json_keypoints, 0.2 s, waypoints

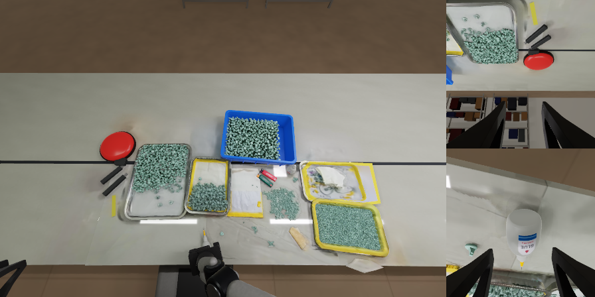R 296 -113 43, 30 8 -95, -26 97 0, 56. L 281 254 366, 59 1 -81, 0 100 1, 34. Camera 338 -176 791, 45 0 -89, 1 -100 0
{"right": {"points": [260.0, -122.2, 157.2, 306.4, -149.6, 43.4, 286.4, -75.8, 43.1]}, "left": {"points": [210.2, 252.6, 463.7, 280.6, 281.0, 366.9, 280.6, 227.0, 366.1]}}

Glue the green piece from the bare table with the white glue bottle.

{"right": {"points": [258.5, -122.6, 143.4, 303.9, -150.0, 29.2, 284.8, -76.6, 29.2]}, "left": {"points": [210.2, 252.6, 463.7, 280.6, 280.9, 366.9, 280.6, 227.1, 366.1]}}
